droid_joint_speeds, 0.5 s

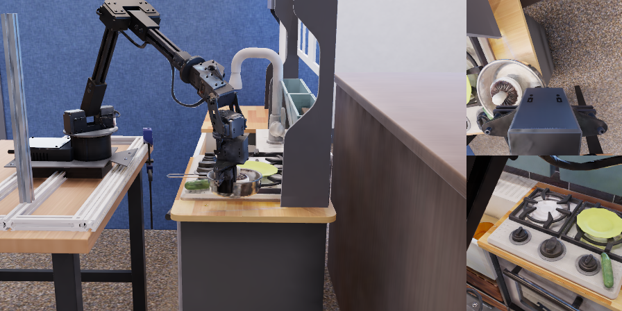R joints -44 32 -5 10 69 -32, 301 -242 47, 3 17 -98, -25 -95 -18, 8. Camera 356 -1146 342, -5 96 -26, 100 5 0

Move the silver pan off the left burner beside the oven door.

[0.00, 0.11, 0.03, 0.00, -0.13, -0.04, 0.57]
